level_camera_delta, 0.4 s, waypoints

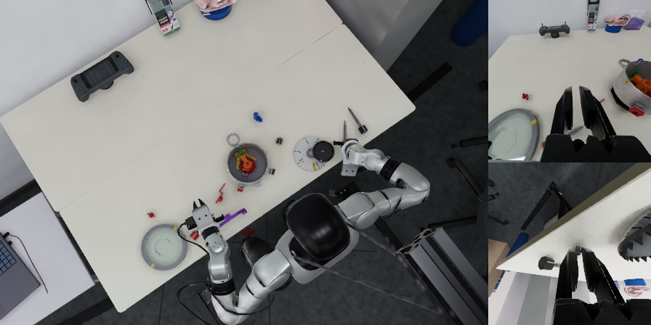R 330 1424 351, 1 90 44, -100 -1 5, 8. L -148 1303 136, -38 42 82, 91 0 42, 10. Camera 1440, -1 98 20, 100 1 0

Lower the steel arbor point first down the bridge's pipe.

R500486498499501500492 L489506497498494496523
